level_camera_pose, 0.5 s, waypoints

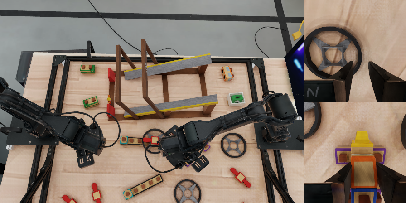R 128 962 201, -2 100 -2, -63 0 78, 31. L -258 982 226, 0 100 0, 34 0 -94, 22. Camera 1029, 1 92 40, 100 -1 0
R532740300498600498437500578031 L435746306500600500534500406022

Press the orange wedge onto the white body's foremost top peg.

R532740300498600498437500578045 L435749306500600500533500406021
